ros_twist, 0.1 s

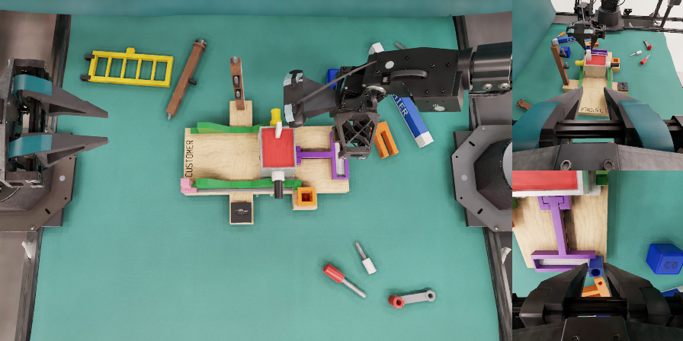R 86 -147 56, 0 0 -100, 100 -1 0, 18. L 22 216 249, 7 -93 -35, -100 -8 1, 28. Camera -130 10 673, 22 0 -98, 0 -100 0

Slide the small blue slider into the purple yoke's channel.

right_twist: {linear: {x: -0.028, y: -0.003, z: -0.001}, angular: {x: 0.00, y: 0.00, z: 0.00}}
right_gripper: {position: 0.000}
left_twist: {linear: {x: 0.000, y: 0.000, z: 0.000}, angular: {x: 0.00, y: 0.00, z: 0.00}}
left_gripper: {position: 0.029}
